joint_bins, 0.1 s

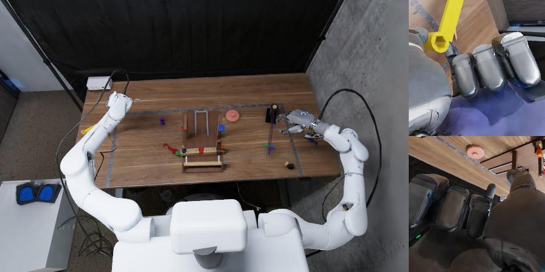R joints -67 -64 23 -82 0 50 39, 491 -369 273, 15 39 -91, -95 -21 -25, 25, tips -60 -149 236, -57 -180 235, -27 -148 136, -6 -149 133, 15 -156 127. L joints -18 57 83 -84 42 15 -61, 644 446 172, -32 49 -81, 92 37 -14, 23, tips -53 156 228, -53 189 229, -23 156 128, -5 159 123, 14 165 116. Camera -113 17 1304, 48 -2 -87, -4 -100 0

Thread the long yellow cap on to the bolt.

128 128 128 128 128 128 128 71 128 128 128 128 128 128 128 128 128 128 128 128 128 128 128 125 129 128 126 125 121 130 0 128 128 128 128 128 128 128 128 128 128 128 128 128 128 128
